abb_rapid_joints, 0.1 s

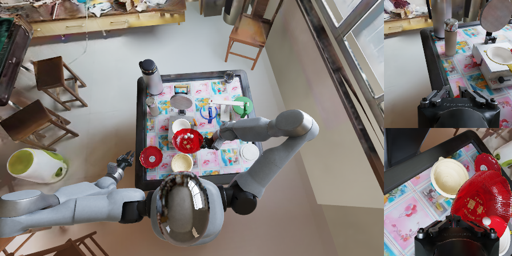R joints -120 -54 49 123 21 10 -15, 306 -103 185, -3 48 -88, 62 70 36, 2. L joints 66 32 41 -139 -78 -29 -16, 305 329 222, 73 -22 -65, -29 -96 0, 21. Camera 19 -27 1361, 34 -2 -94, -8 -100 0
T_ROB_R: MoveAbsJ [-120.4,-53.6,49.2,122.5,21.1,10.0,-15.0], vmax, fine, tool0;
T_ROB_R: g_MoveTo 2.3;
T_ROB_L: MoveAbsJ [65.6,31.7,41.2,-138.8,-77.7,-28.6,-16.1], vmax, fine, tool0;
T_ROB_L: g_MoveTo 20.8;

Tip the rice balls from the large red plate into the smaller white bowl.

T_ROB_R: MoveAbsJ [-123.4,-56.5,57.8,123.4,36.3,1.2,-17.5], vmax, fine, tool0;
T_ROB_R: g_MoveTo 0.0;
T_ROB_L: g_MoveTo 21.9;
